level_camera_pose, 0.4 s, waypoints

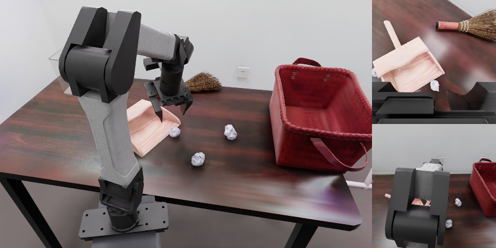R -44 467 640, -14 90 41, 91 -4 41, 70. Camera 550, 0 62 79, 100 0 0
R489617410486590541591496541070

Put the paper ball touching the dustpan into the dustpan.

R488622407483592536591501542069
